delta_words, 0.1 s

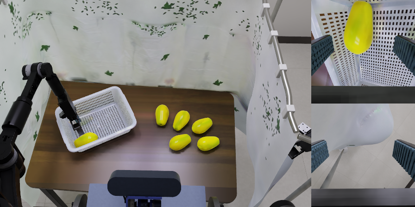R 485 1000 471, 3 95 30, 79 -20 58, 84. L -351 1324 701, 23 94 -25, -35 32 88, 82. Camera 1434, 0 85 53, 100 0 0

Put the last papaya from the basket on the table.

R right 0 tipaway 0 L right 3 down 9 near 4 cw 2 tipright 1 open 3
